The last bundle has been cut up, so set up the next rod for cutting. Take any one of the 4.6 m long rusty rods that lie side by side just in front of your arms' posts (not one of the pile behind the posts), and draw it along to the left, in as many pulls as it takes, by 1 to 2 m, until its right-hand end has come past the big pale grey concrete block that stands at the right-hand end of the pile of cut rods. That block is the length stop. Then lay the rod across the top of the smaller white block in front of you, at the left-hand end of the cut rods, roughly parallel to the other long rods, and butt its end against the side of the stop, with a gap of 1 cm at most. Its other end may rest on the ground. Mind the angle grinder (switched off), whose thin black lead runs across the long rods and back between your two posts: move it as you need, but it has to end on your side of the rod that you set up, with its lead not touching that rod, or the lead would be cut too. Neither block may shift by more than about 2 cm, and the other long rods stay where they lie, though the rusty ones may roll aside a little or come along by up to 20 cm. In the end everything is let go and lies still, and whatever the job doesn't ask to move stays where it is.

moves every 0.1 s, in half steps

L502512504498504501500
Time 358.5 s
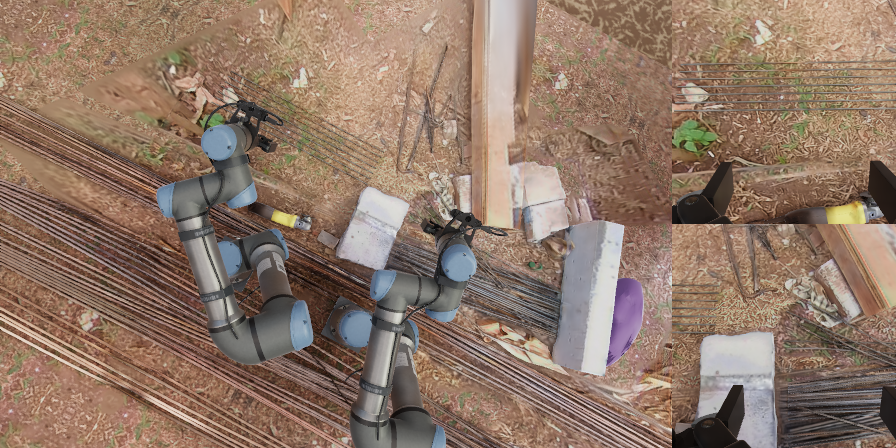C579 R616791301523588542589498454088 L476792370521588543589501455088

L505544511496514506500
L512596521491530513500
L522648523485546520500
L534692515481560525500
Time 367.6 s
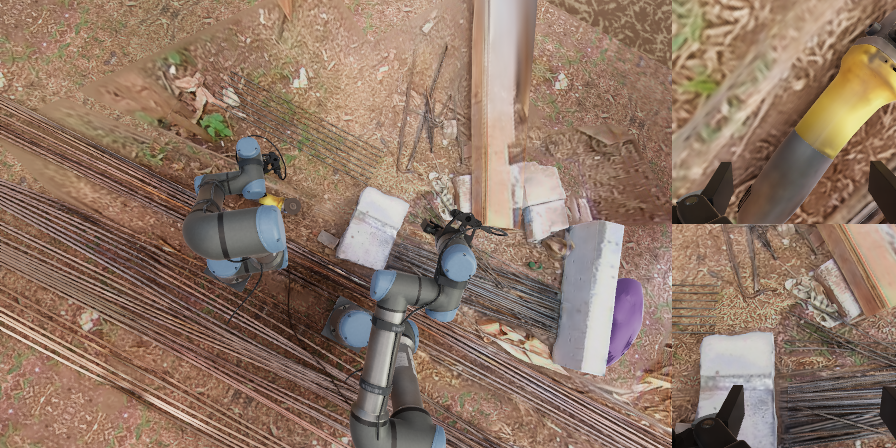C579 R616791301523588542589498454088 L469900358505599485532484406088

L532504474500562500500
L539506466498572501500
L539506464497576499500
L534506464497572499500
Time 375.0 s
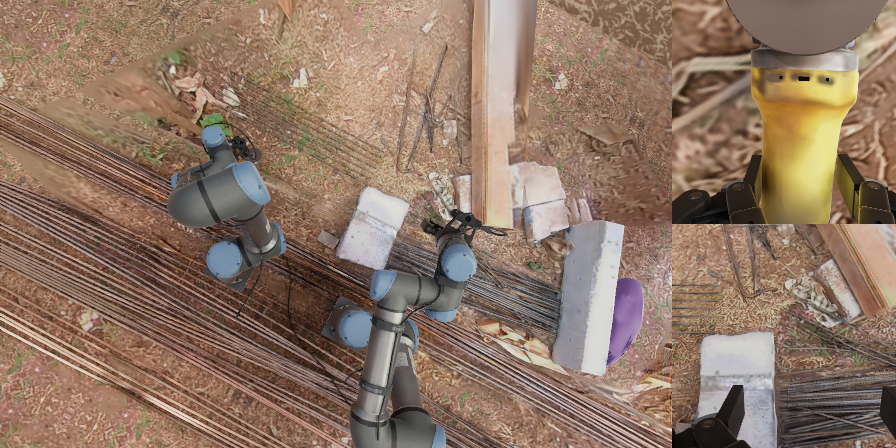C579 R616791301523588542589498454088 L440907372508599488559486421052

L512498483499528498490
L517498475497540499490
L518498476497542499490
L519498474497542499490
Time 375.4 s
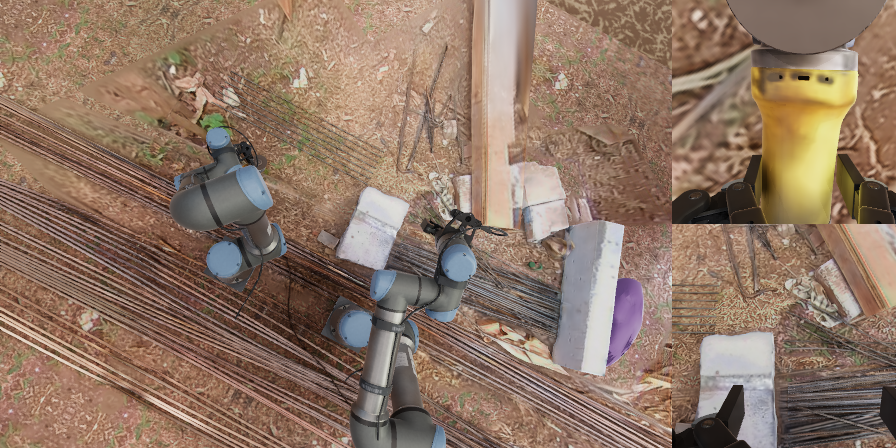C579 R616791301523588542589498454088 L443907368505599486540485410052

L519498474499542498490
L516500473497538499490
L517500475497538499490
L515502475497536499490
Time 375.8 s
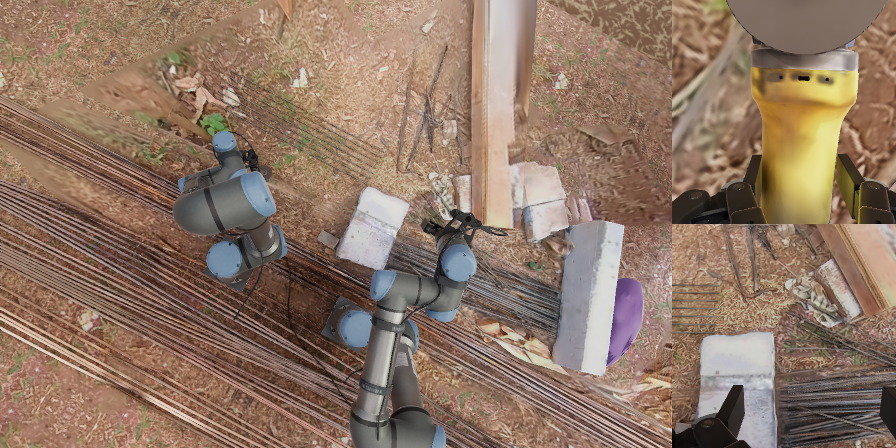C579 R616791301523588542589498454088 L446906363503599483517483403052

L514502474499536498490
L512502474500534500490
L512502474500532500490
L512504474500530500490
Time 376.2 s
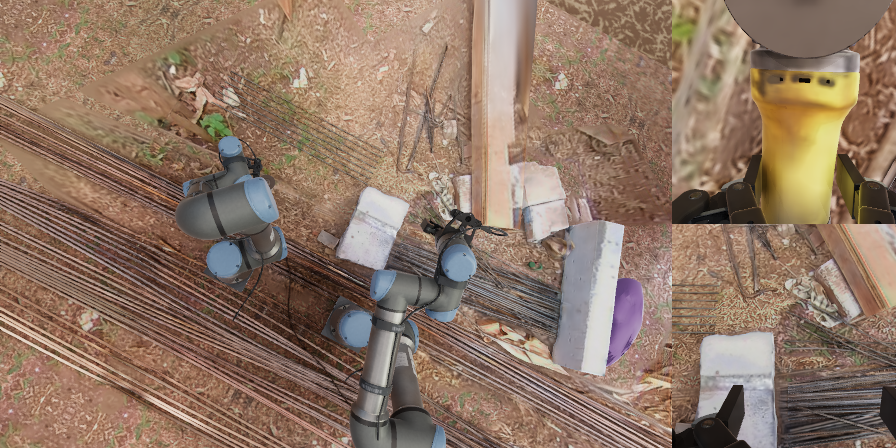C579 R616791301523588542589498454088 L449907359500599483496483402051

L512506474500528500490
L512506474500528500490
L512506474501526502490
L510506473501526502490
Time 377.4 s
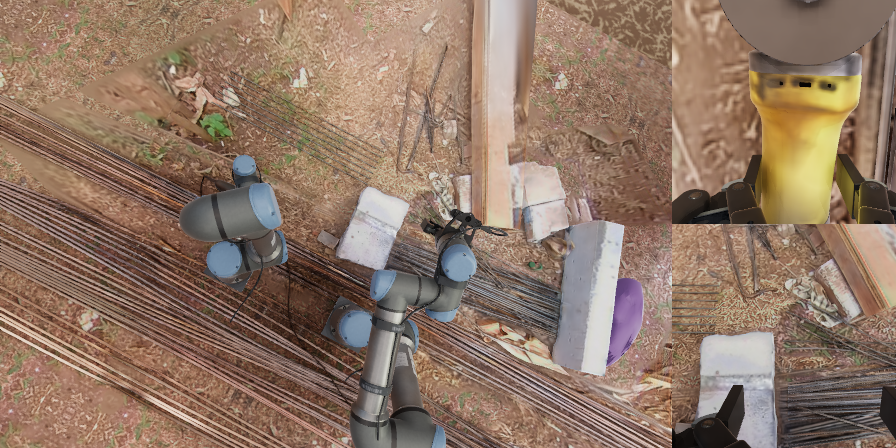C579 R616791301523588542589498454088 L454912347493599485456483412051

L501524497
L499520498
L501516497
L499508498498500501521
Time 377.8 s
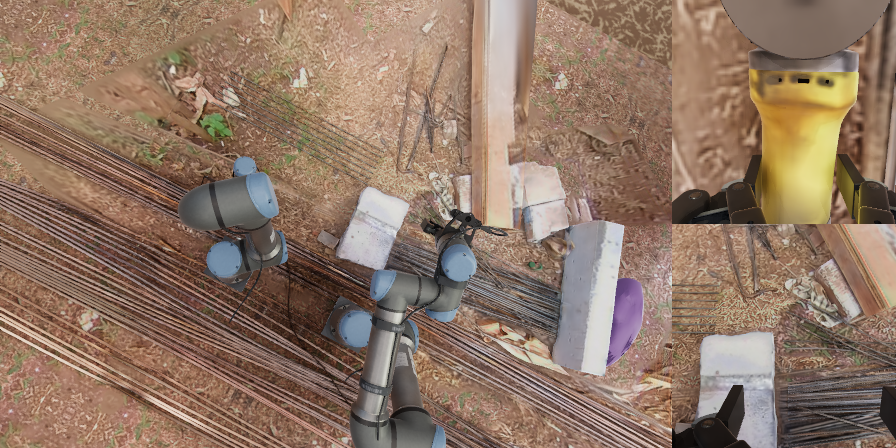C579 R616791301523588542589498454088 L454915347493599485455483412051

L499504498498500501521
R505500497497486493494 L499502498498500501521
R511500495491472486494 L501502497500502500514
R514500493490462483488 L502492499
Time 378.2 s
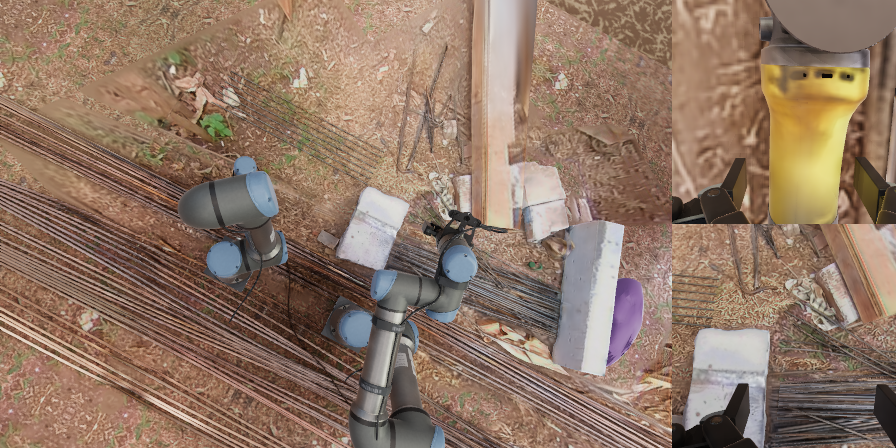C579 R617791300524588542593492464082 L454916347492599485455483412072

R514500493490462483493 L503482501
R516500492490462483487 L504472503
R516500492489460481493 L503472505
R516500492489460481487 L502472504
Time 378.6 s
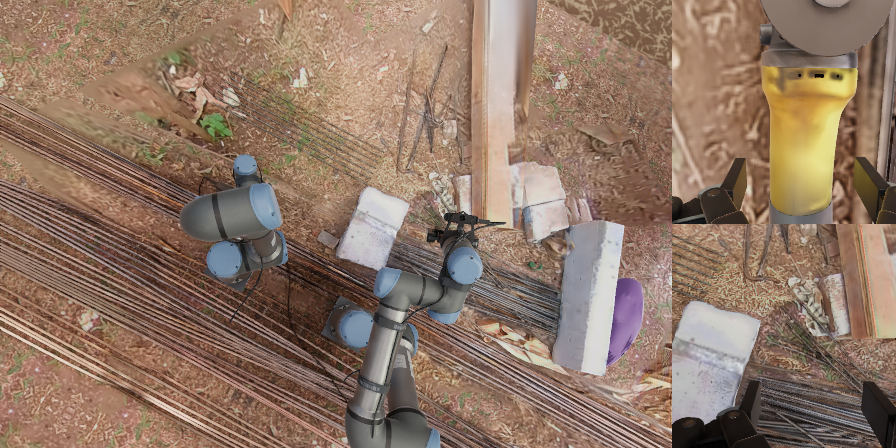C579 R619791299523588541597480489068 L455911347492599485455483412072

R514500493491460480493 L502472504
R514500493492462482487 L502472504500498500500
R514500493490462483493 L503472505
R516500492490462483487 L507474506501486502500
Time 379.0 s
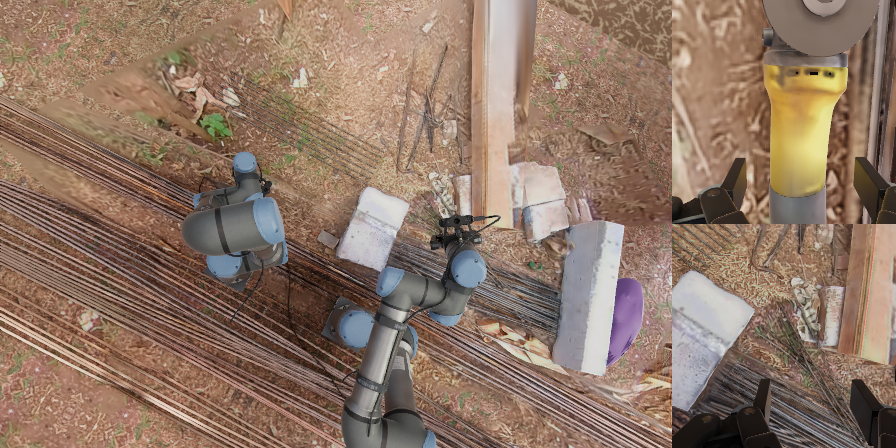C579 R622791297523588542594469514055 L455906348492599485456483412072

R516500492489460481493 L510474507503474501500
R516500492489460481487 L511478506504462503500
R514502493489460481493 L511480506505460502500
R516502492489462481487 L513480505504458505500
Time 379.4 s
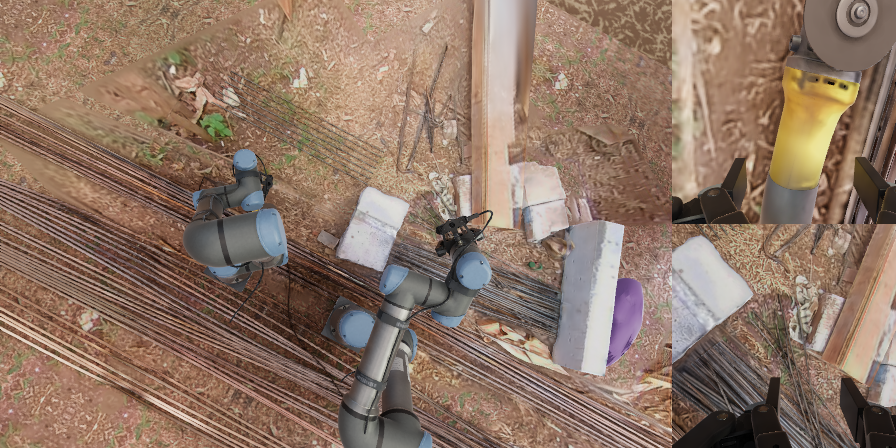C579 R625791296523588542583460539042 L457902349494599486477485404072

R516500492492462482493 L513480505506456504500
R516502492490462483487 L513480505504456503500
R514502493490460483493 L511480504505456502500
R514502493489460481487 L513480505504458503500
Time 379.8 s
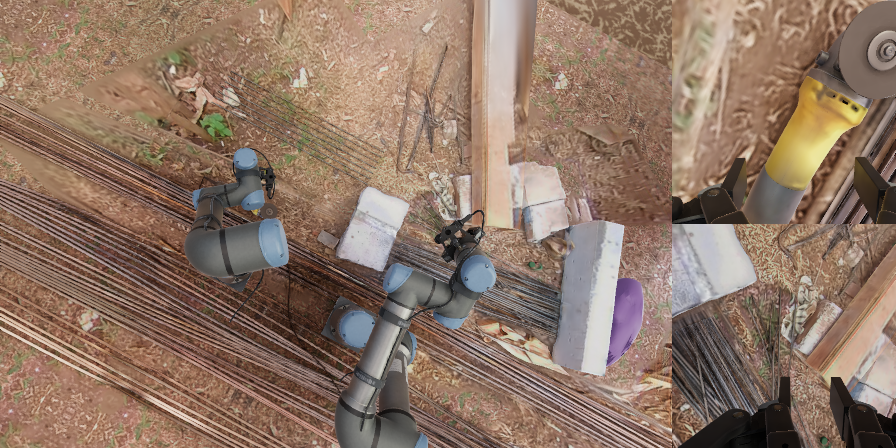C579 R627791294523588542566454560028 L459898350496599487504487401072

R516500492489462481493 L513480505506458504500
R516496492490464483487 L513480505504458503500
R514494493491466485493 L511482504505460502500
R509494496494476487494 L508486503504472503500
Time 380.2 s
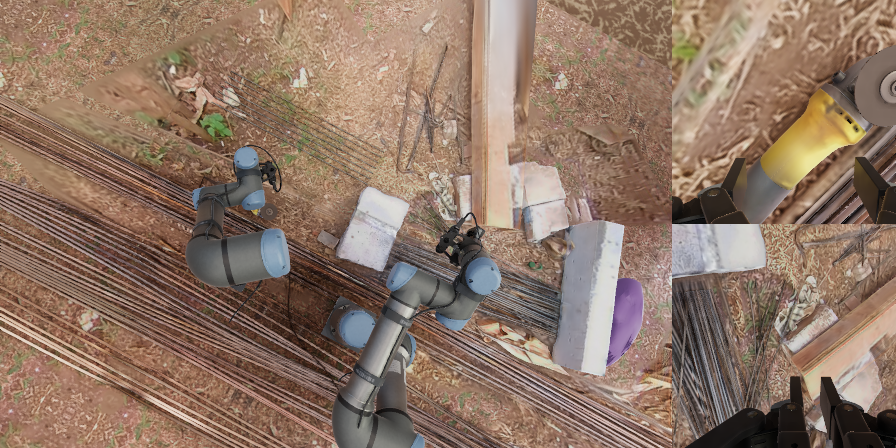C579 R630791293523588542546452575015 L461895351497599489529491405072

R507488497496484491500 L508488503504472503500
R505478497497490495500 L510484502504466503500
R504470498498492496500 L511480506504456503462
R502472499 L513480505506456504462
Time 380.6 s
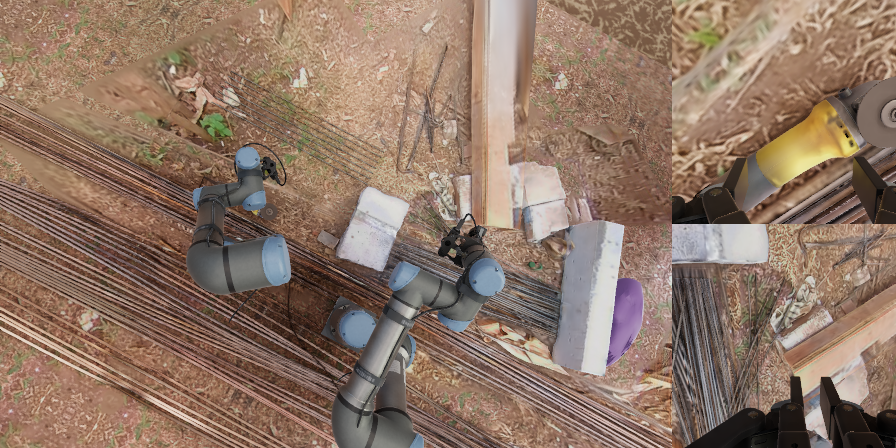C579 R631787293524588542539452578015 L463892351497600491549494413063

R502472499 L513482505504460503464
R502472499 L512482503505462502479
R502482499 L507490501501476502494
R502494499 L503494501501490502500
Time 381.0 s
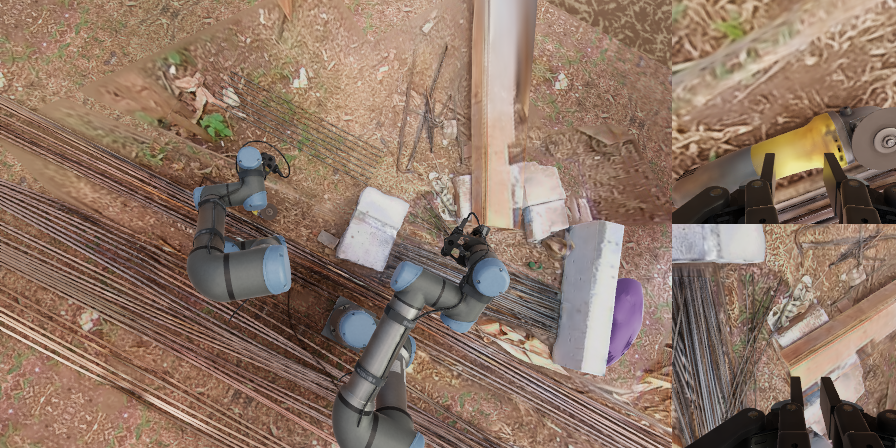C579 R631783293524587542539452579015 L465889352497600493566497425034

hold
hold
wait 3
L504500500500496500500
L507500501500494500500
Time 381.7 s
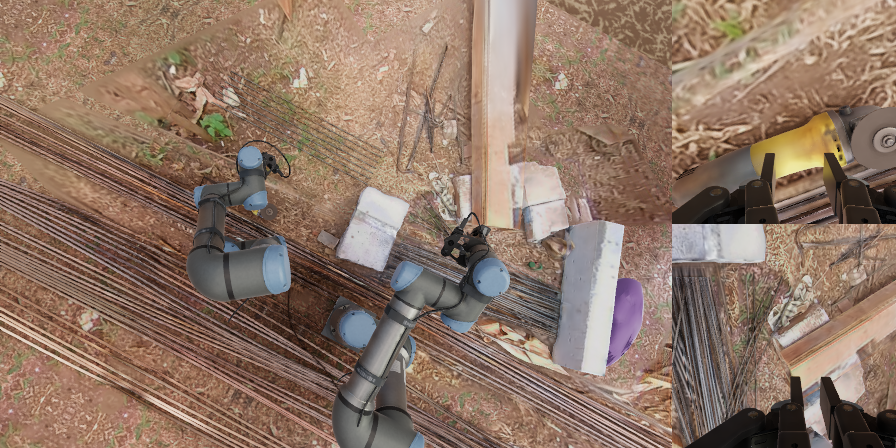C579 R631783292524588542539452579015 L465889352497600493566497425034

L512498501502488499500
L515496500502486499500
L520494500503482501500
L524496500501480502500
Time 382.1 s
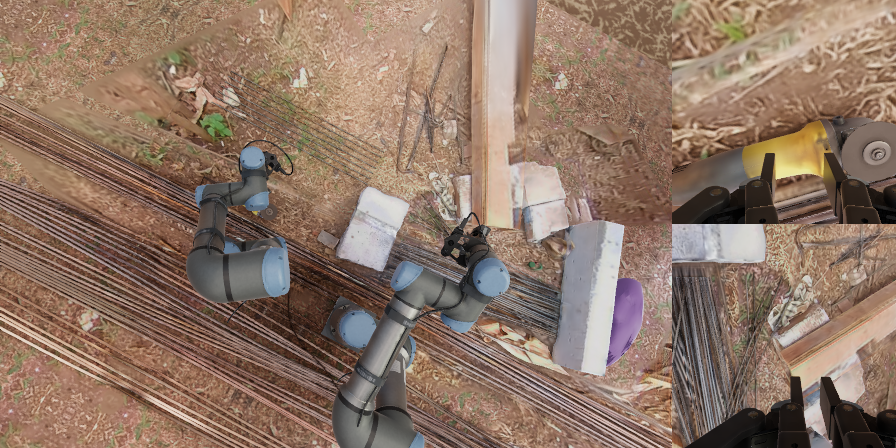C579 R631783292524588542539452579015 L468888352497600494573497432034

L528494503503476501500
L531492501502474499500
L534490497502470499500
L537490498503468501500
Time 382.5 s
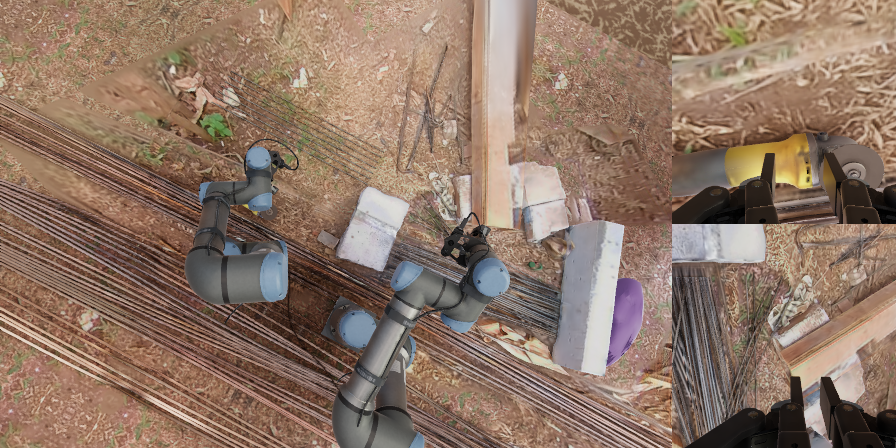C579 R631783292524588542539452579015 L473887352498600494583498445034

L539490497503466501500
L541490498503464501500
L542488496502462499500
L546488494502460499500
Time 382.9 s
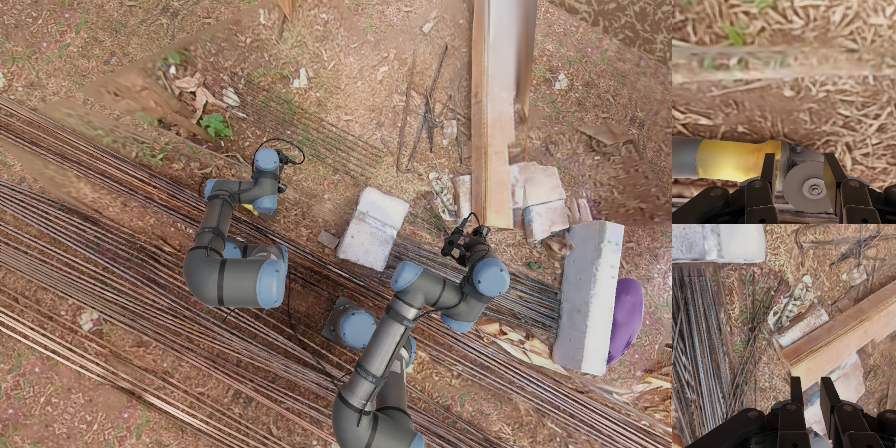C579 R631783292524588542539452579015 L481885351499600495594499465034

L549488491502460499500
L551486492502458499500
L550486490502458499500
L551486487502456499500
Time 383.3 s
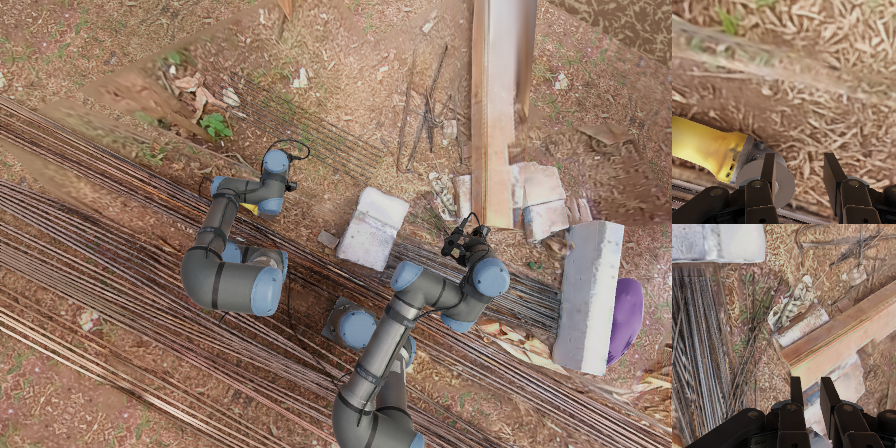C579 R631783292524588542539452579015 L489883350500600496600499490034

L552486484500456500500
L552486484500454500500
L551484483500456500500
L552486480501456497500
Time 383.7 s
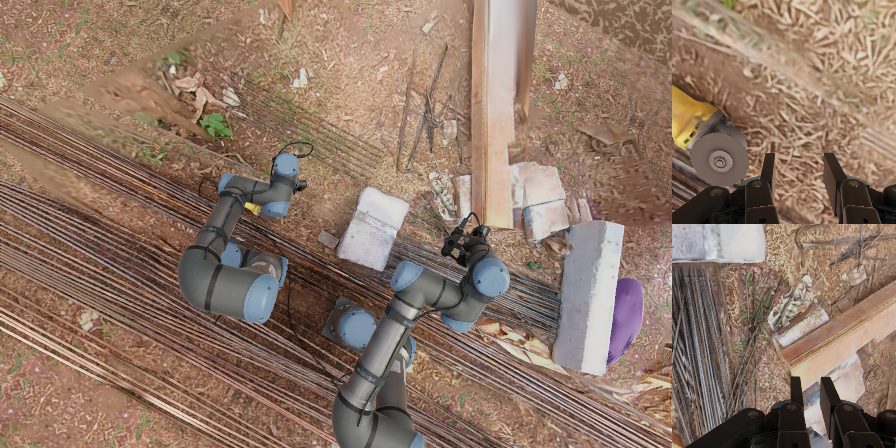C579 R631783292524588542539452579015 L499880347501600497598499518034

L552486478501456497500
L551486476499454498500
L549484477499456498500
L548484475499458498500
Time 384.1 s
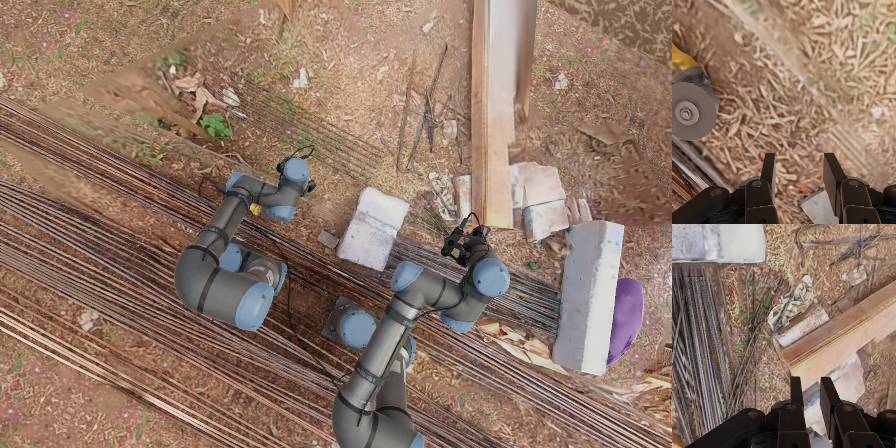C579 R631783292524588542539452579015 L508878343503600497589498545034

L545486474499458498500
L545486473497460499500
L542486472497460499500
L540486472497464499500
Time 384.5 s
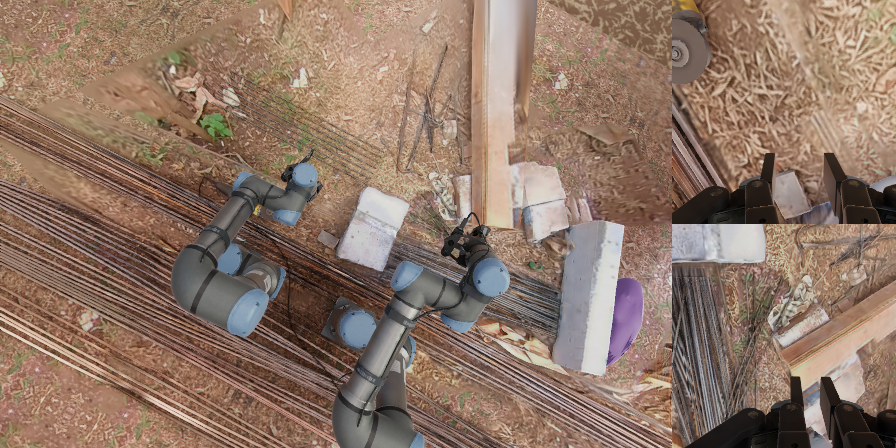C579 R631783292524588542539452579015 L515875338504600497576499565034

L537488471499464498500
L536488474499466498500
L532488474499468498500
L529490478497472499500
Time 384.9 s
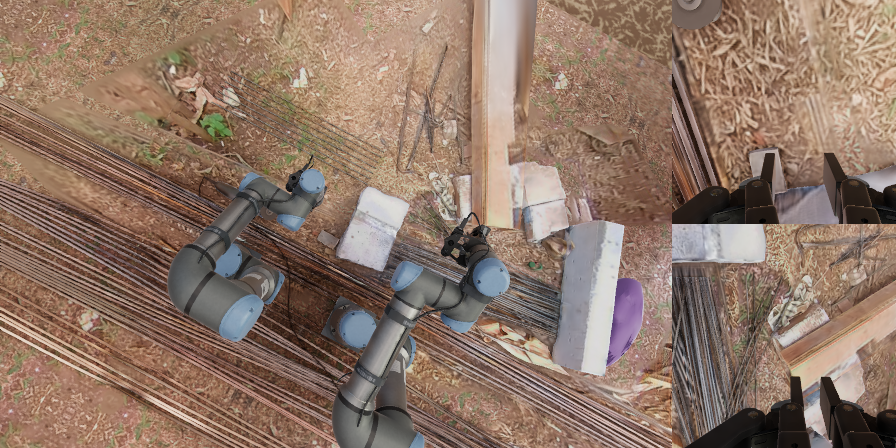C579 R631783292524588542539452579015 L522873333506600497560499580034

L525490477497474499500
L524492480497476499500
L519492480497480499500
L517494483498484501500
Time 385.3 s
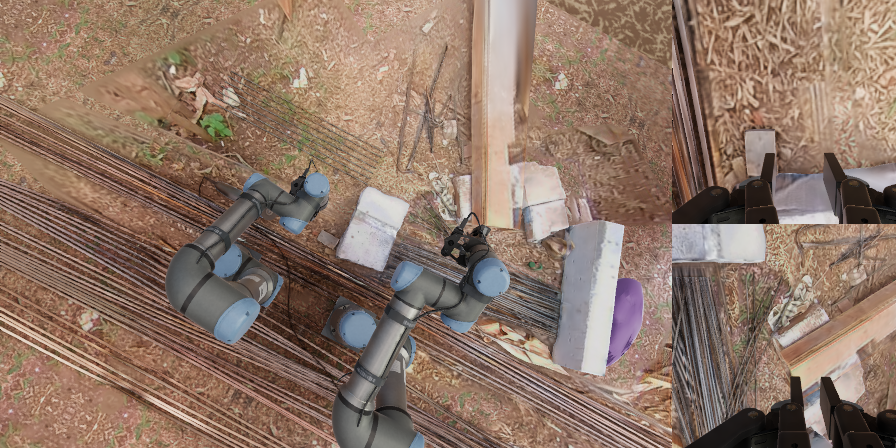C579 R631783292524588542539452579015 L526872329507600497549500587034

L514496487498486501500
L509496491500490500500
L505498496500494500500
L503498496
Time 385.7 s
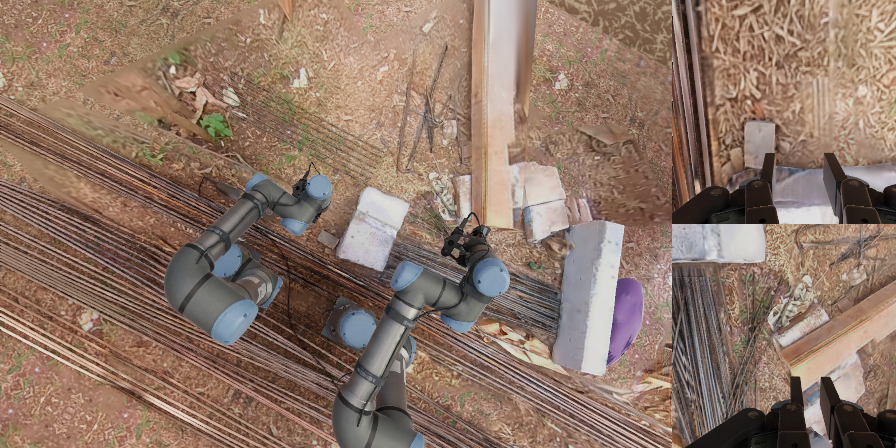C579 R631783292524588542539452579015 L527871328507600497544500590034

hold
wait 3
R507500501
R528502503496502500500
R561506503490502498500
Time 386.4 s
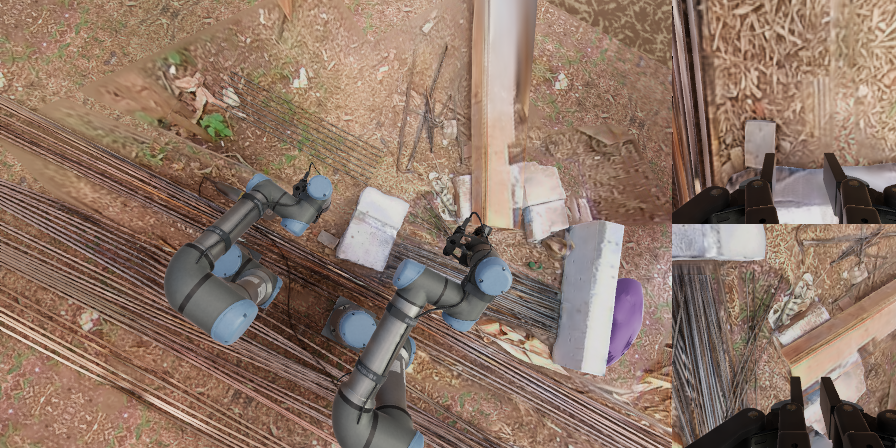C579 R634783293524588541539453579015 L527871328506600497543500590034

R597510499485504496500
R634522490482504495500
R666532478479504497500
R696548457477502498500
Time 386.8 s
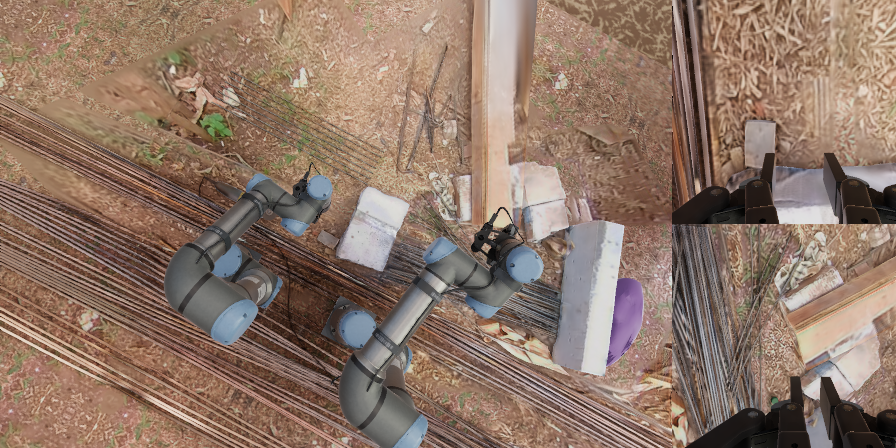C579 R659788290527592529540462583015 L527871328506600497543500590034

R718566429474502501500
R735588395473504504500
R743610358473504508500
R657576396485502505500
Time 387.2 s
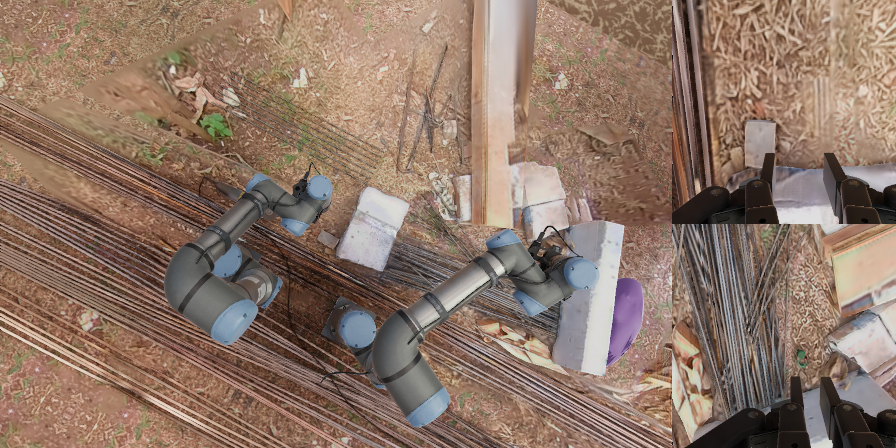C579 R700804271525596513543477587015 L527871328506600497543500590034

R653590369486500507500
R658612332485500509500
R642602345487502510500
R619612330490502511500
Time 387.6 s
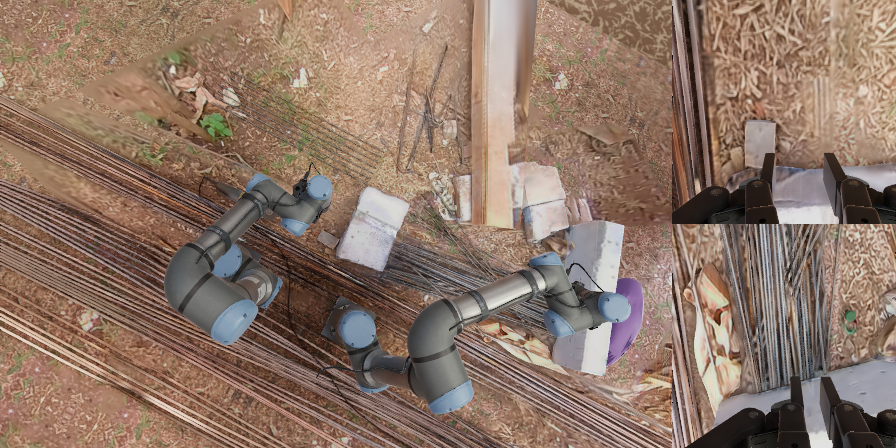C579 R725821245519598506544486589015 L527871328506600497543500590034

R612628295491500513500
R598616313490500511500
R571618312493500512500
R556630298494500511500
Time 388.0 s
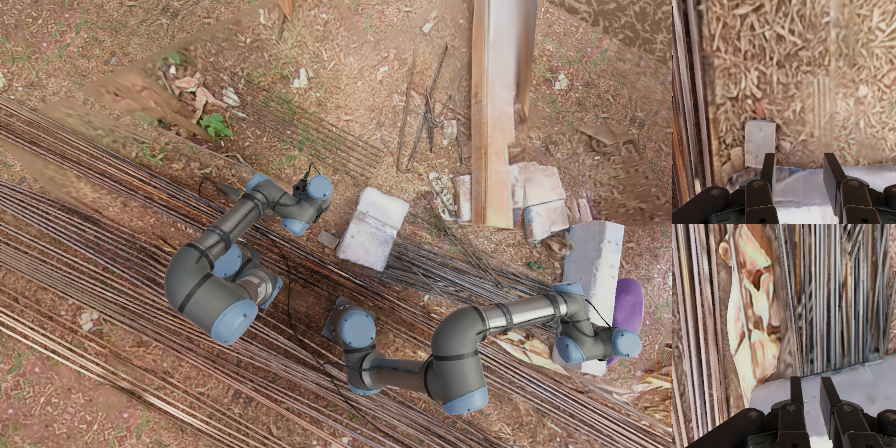C579 R741843212512599500545494589015 L527871328506600497543500590034

R548616314496502511500
R526608333498500510500
R512606336500500509500
R508634295499500512500
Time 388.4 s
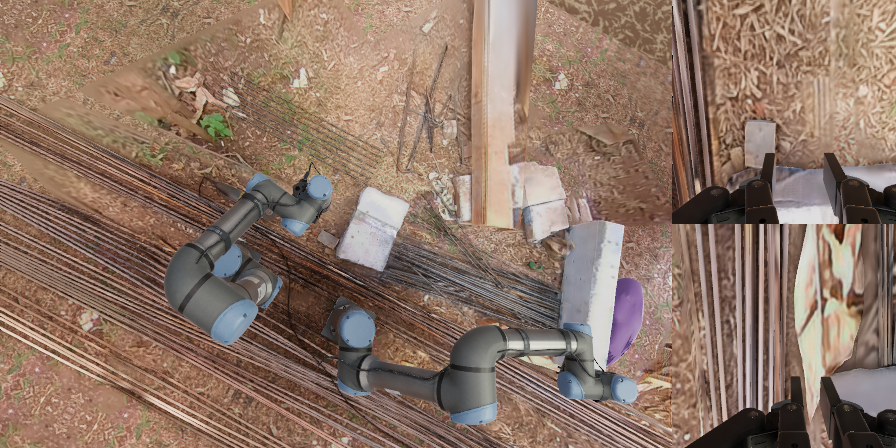C579 R746865177505600499545499589015 L527871328506600497543500590034

R497602347500500509500
R494564408
R497528460
R500506491
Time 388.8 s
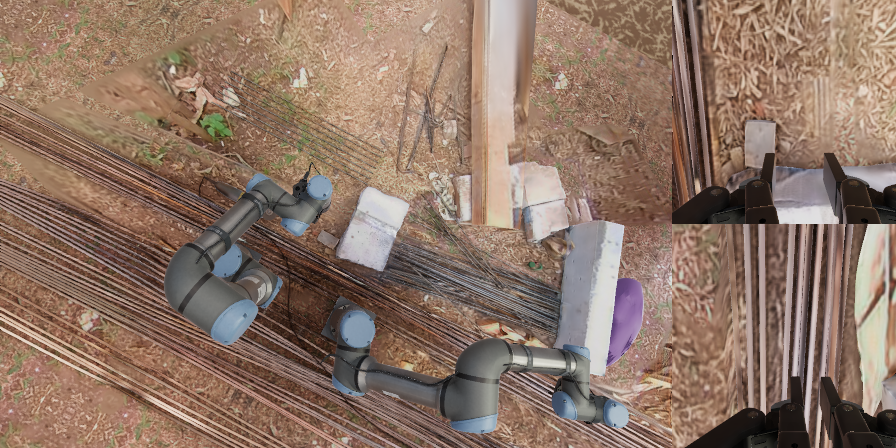C579 R745875161502600499545500589015 L527871328506600497543500590034

hold
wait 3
R517538508
R548618526
R572694546
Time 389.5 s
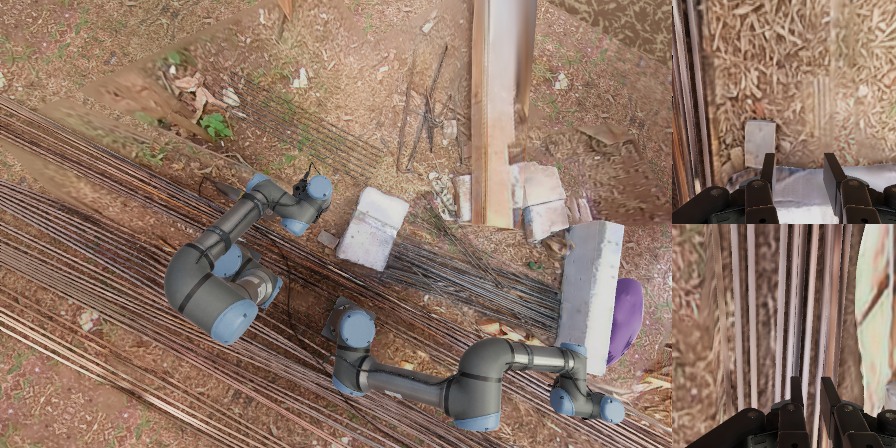C579 R750888163502600499545500589015 L527871328506600497543500590034

R564686547
R532604527
R509528509
hold
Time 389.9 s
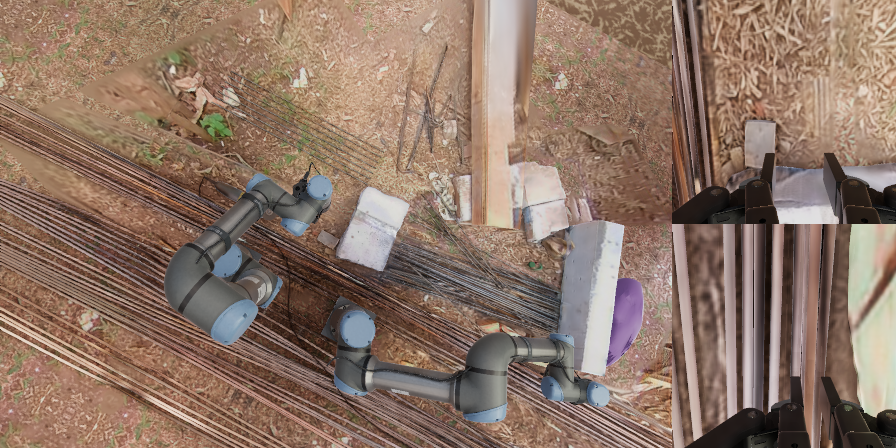C579 R756906168502600499545500589015 L527871328506600497543500590034

hold
R501496502
R503496501
R503496501
R503496501
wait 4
R500508500
R500516500
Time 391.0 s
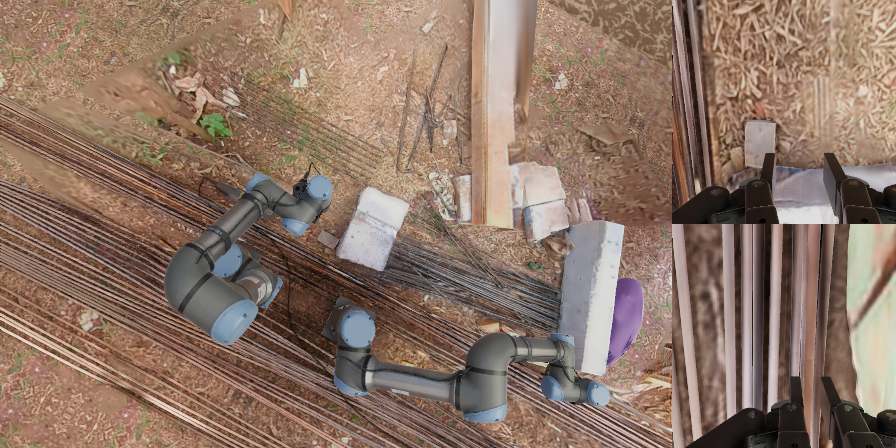C579 R756906168502600499545500589015 L527871328506600497543500590034

R500516500
R498522501
R498522501
R498522501
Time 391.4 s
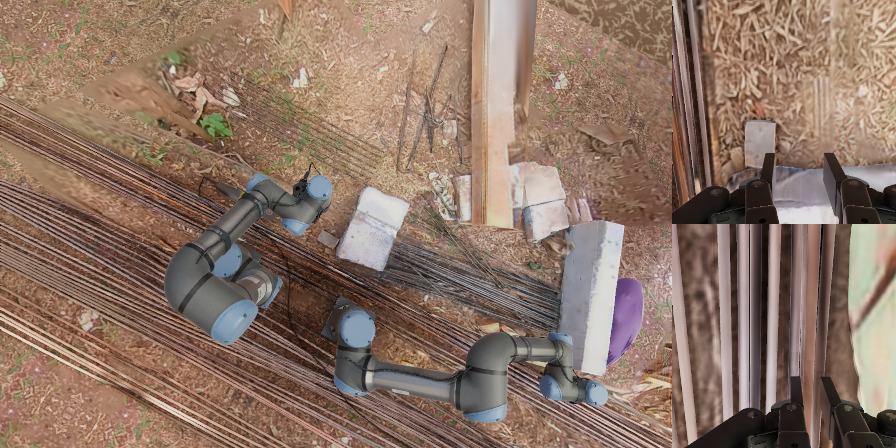C579 R756908168502600499545500589015 L527871328506600497543500590034

R498518501
R498516501
R498516501
R497516499
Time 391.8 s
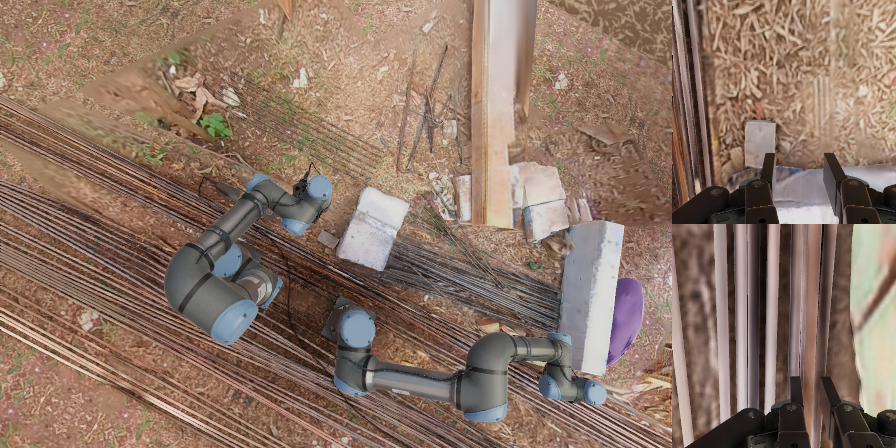C579 R756909168502600499545500589015 L527871328506600497543500590034

R497514499
R497512499
R497508499
R497508499
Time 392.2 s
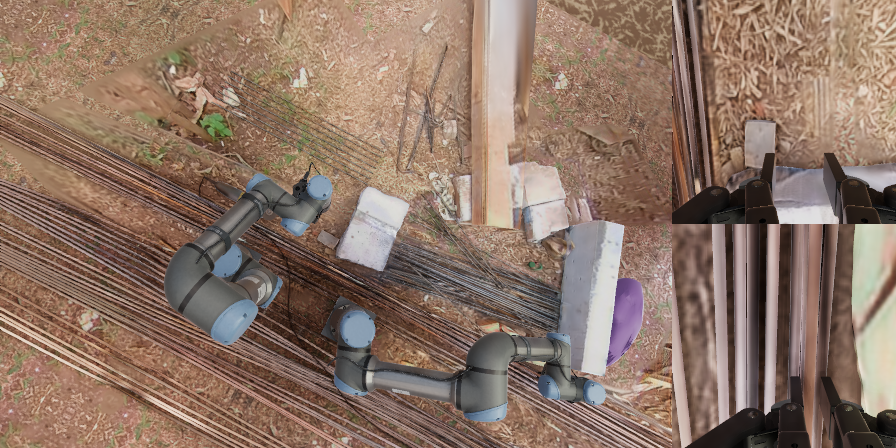C579 R756910168502600499545500589015 L527871328506600497543500590034

R497504499501500502485
R498502501501500502485
R497492499501500502486
R499484498500500500493
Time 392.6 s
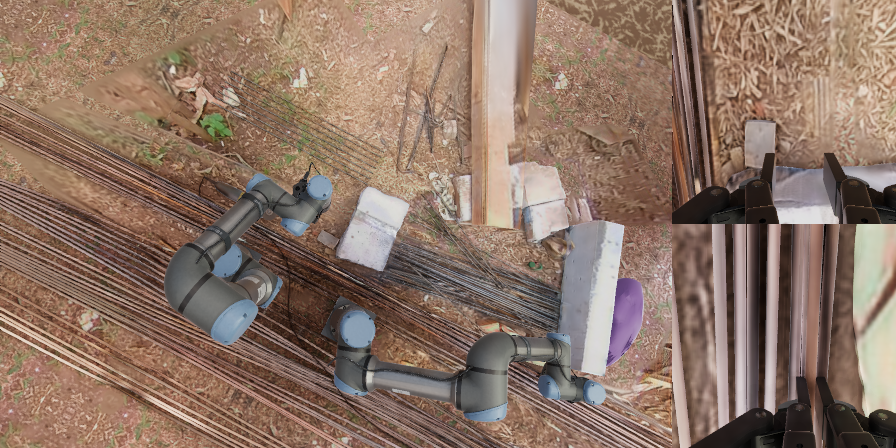C579 R756911168501600499545500589007 L527871328506600497543500590034

R496476495500500500493
R497468493499500498493
R499472494
R501480497
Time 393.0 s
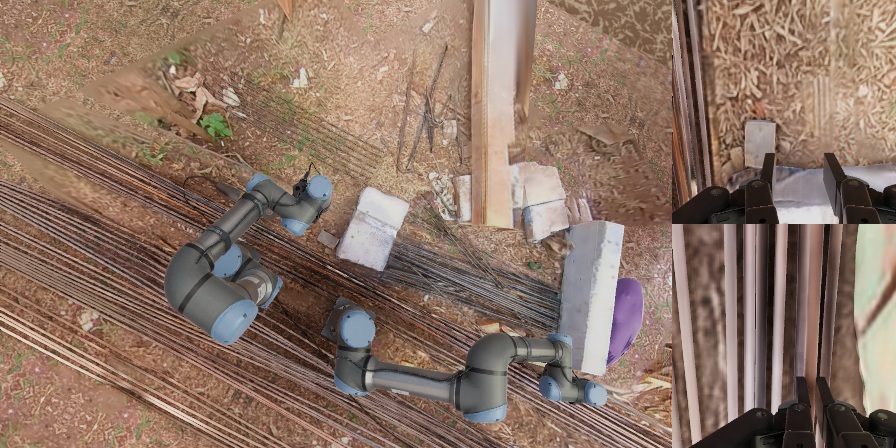C579 R755908167501600499545501589007 L527871328506600497543500590034

R504488498
R504488498
R504488498
R504488498
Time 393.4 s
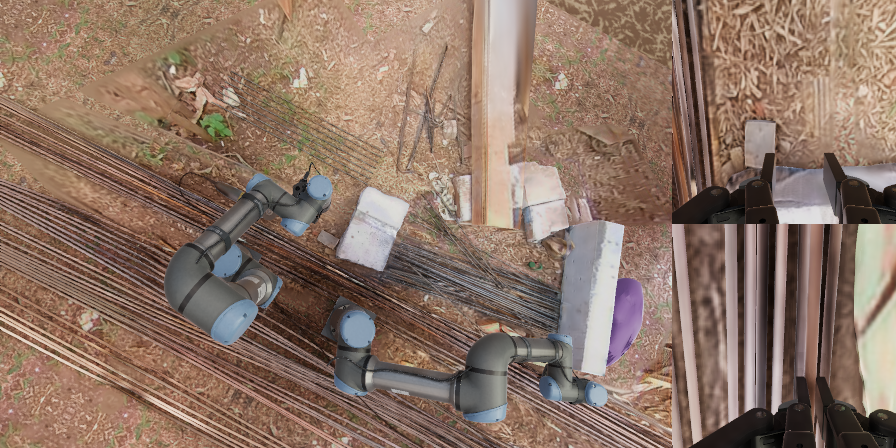C579 R755907167501600499545501589007 L527871328506600497543500590034

R504490498
R504492498
R502496499
hold
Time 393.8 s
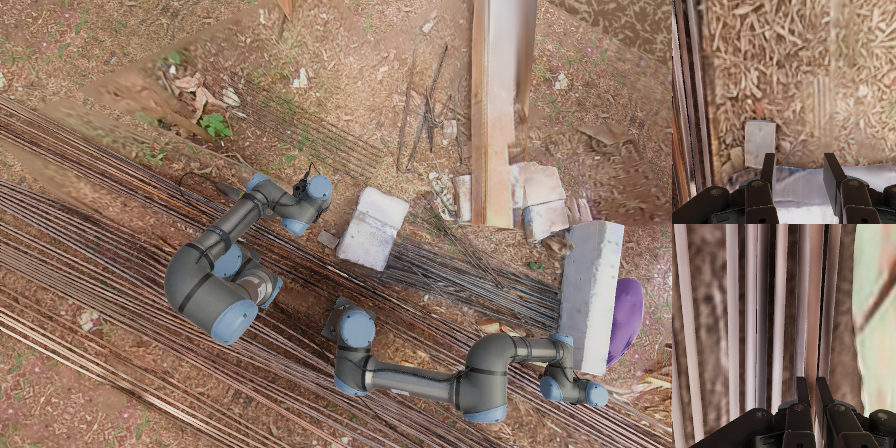C579 R755906167502600499545500589007 L527871328506600497543500590034

hold
hold
R495494503
R483478510
R463454524
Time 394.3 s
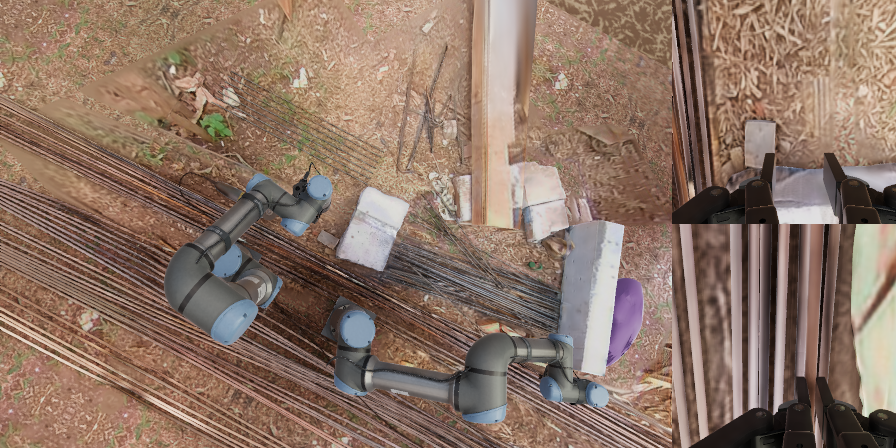C579 R754904168502600498545500589007 L527871328506600497543500590034

R439434540
R418418551499500498493
R397410554
R379408557498500496493
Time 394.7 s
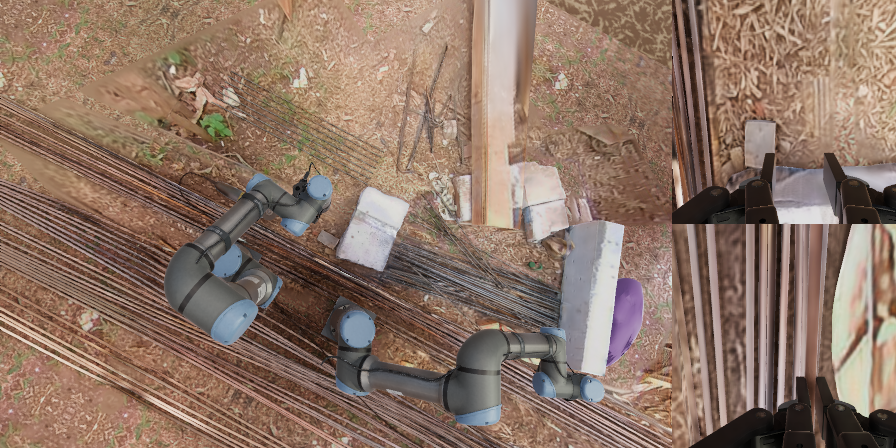C579 R738889176503600498546500589007 L527871328506600497543500590034

R362412555
R351422554498498496493
R347436550
R348452544498498496493
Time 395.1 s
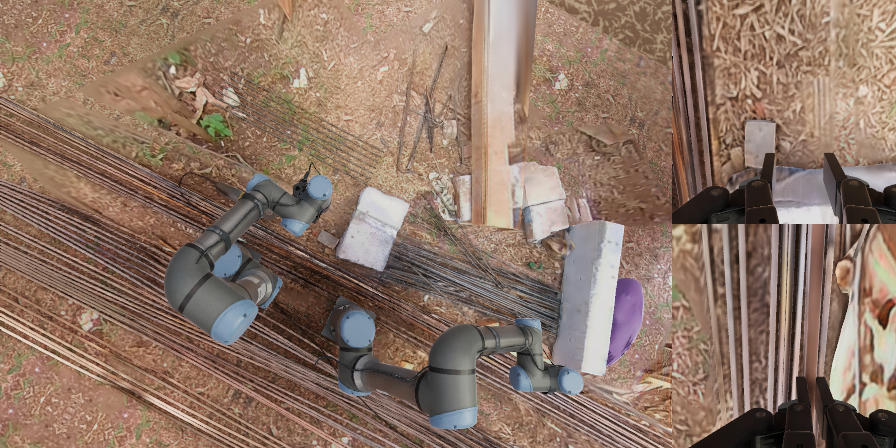C579 R712876184505600497545500589007 L527871328506600497543500590034

R360464536
R379478530
R406488522499500498493
R441496514
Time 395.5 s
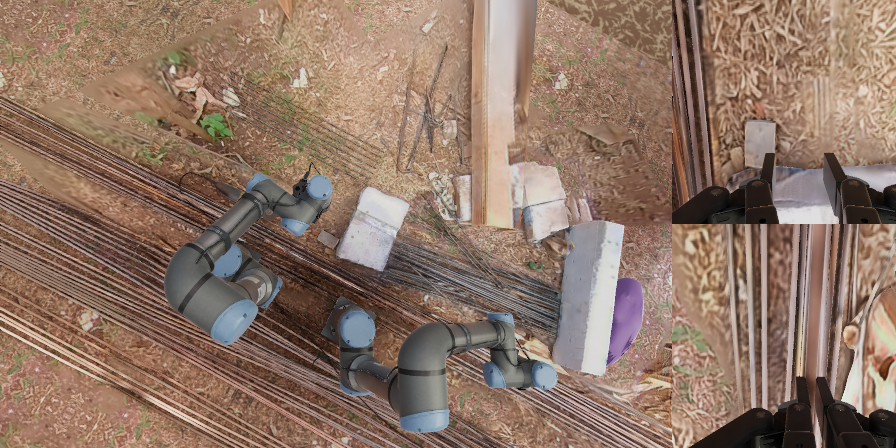C579 R691871189507600496545500589007 L527871328506600497543500590034

R474498506
R495502503
R499504503
R499504503
R499504503
R499504503
R499504503
R499504503
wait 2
R499500507
